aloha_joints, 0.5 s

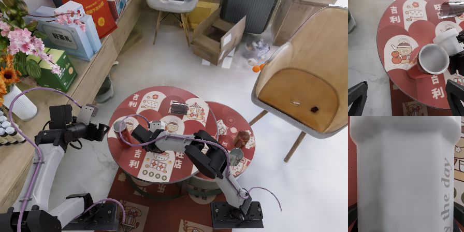R joints 55 127 86 -31 27 50, 332 41 34, 54 -2 -84, 1 -100 3, 78. L joints 5 64 56 -44 22 15, 302 272 232, 61 -32 -73, -36 -93 11, 89. Camera -129 -27 975, 54 -2 -84, -1 -100 2
[0.084, 1.112, 0.975, -0.761, 0.376, 0.270, 0.99, 0.968, 2.214, 1.509, -0.539, 0.466, 0.867, 0.87]

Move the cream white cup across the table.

[0.084, 1.112, 0.975, -0.761, 0.376, 0.270, 0.99, 0.972, 2.227, 1.516, -0.496, 0.495, 0.884, 0.41]
